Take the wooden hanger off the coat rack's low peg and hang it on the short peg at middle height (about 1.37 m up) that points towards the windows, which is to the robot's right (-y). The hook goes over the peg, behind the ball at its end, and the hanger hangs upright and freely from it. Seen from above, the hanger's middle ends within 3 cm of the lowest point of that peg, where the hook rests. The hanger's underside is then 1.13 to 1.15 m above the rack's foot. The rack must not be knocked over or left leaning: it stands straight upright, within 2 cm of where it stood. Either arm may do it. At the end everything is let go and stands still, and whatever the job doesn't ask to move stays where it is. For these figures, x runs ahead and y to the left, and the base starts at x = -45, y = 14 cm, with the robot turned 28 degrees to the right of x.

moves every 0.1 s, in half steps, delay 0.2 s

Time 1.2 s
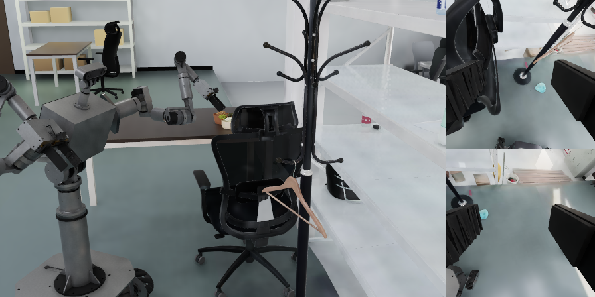C520 R380628577566568468480476405072e307627558 L496641785567570474485479403072e456644764 E500525

B514486500
B514486500
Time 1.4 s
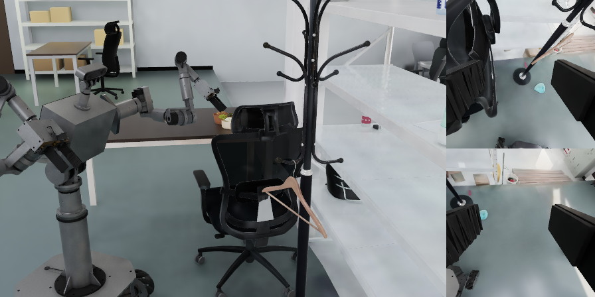C520 R381628575566568468480476405072e308627555 L498641782567570474485479403072e457644762 E500525

B515487500
B515487500
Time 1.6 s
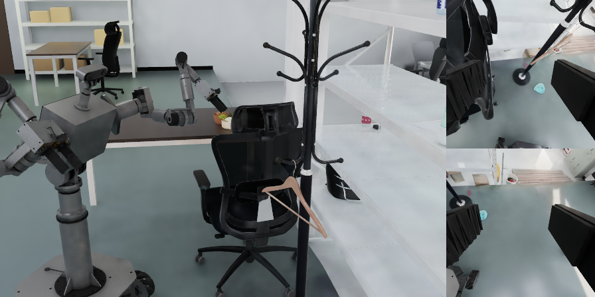C520 R381628573566568468480476405072e309627553 L498641780567570474485479403072e458644759 E500525

B515487500
B514487500
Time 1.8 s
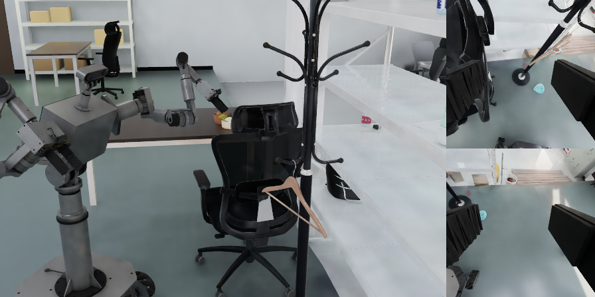C520 R382628571566568468480476405072e309627551 L499641778567570474485479403072e459644757 E500525

B514487500
B514487500
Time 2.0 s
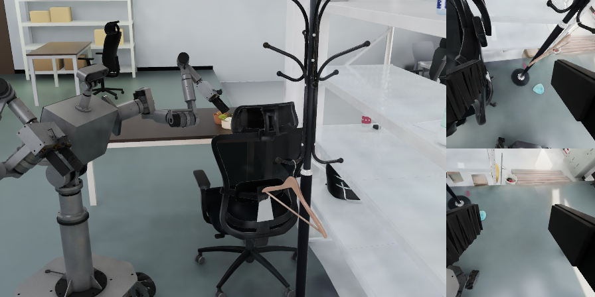C520 R384628568566568468480476405072e311627548 L501641775567570474485479403072e460644755 E500525

B514487500
B514487500
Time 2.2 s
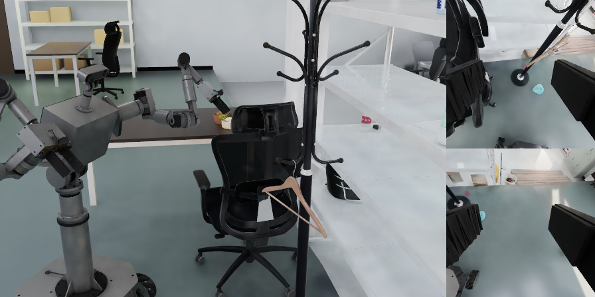C520 R385628566566568468480476405072e312627546 L502641773567570474485479403072e461644752 E500525

B514487500
B514487500
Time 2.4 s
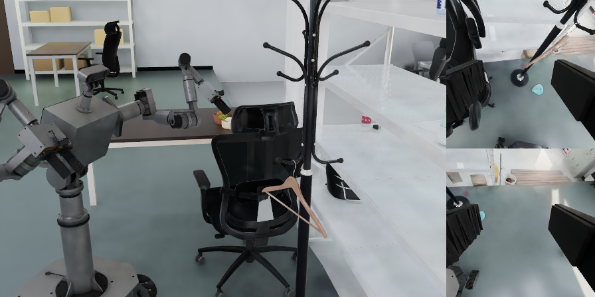C520 R386628563566568468480476405072e313627544 L503641771567570474485479403072e462644750 E500525

B514487500
B515487500
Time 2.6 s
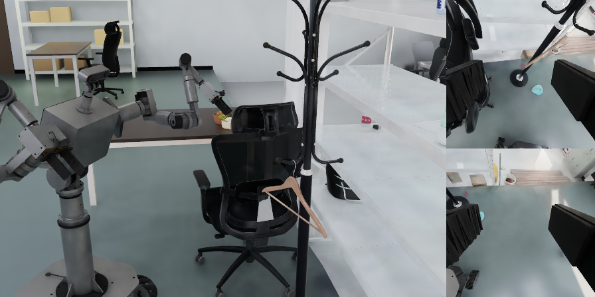C520 R387628561566568468480476405072e314627542 L504641769567570474485479403072e463644748 E500525

B515487500
B515487500
